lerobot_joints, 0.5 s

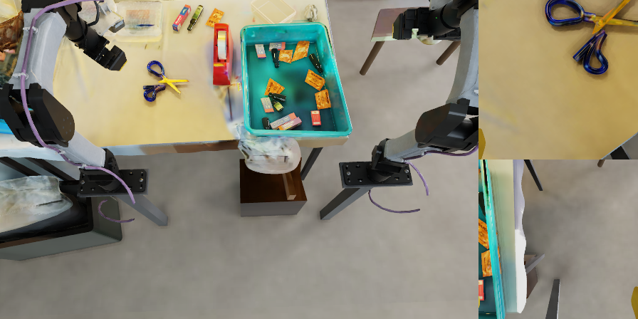R joints -14 78 97 -83 -7 -10, 277 -447 292, 44 2 -90, -2 -100 -3, 93. L joints -1 87 89 -78 8 37, 305 370 215, 23 -15 -96, -64 -77 -3, 93. Camera -301 16 979, 35 0 -94, -3 -100 -1
{"right_j1.pos": -13.7, "right_j2.pos": 78.4, "right_j3.pos": 96.8, "right_j4.pos": -83.5, "right_j5.pos": -6.9, "right_j6.pos": -10.4, "right_grip.pos": 100, "left_j1.pos": -1.4, "left_j2.pos": 86.9, "left_j3.pos": 88.9, "left_j4.pos": -78.0, "left_j5.pos": 8.4, "left_j6.pos": 37.5, "left_grip.pos": 100}

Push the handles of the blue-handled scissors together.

{"right_j1.pos": -13.7, "right_j2.pos": 78.4, "right_j3.pos": 96.8, "right_j4.pos": -83.5, "right_j5.pos": -6.9, "right_j6.pos": -10.4, "right_grip.pos": 100, "left_j1.pos": -11.1, "left_j2.pos": 97.0, "left_j3.pos": 87.9, "left_j4.pos": -74.5, "left_j5.pos": 7.7, "left_j6.pos": 54.3, "left_grip.pos": 100}
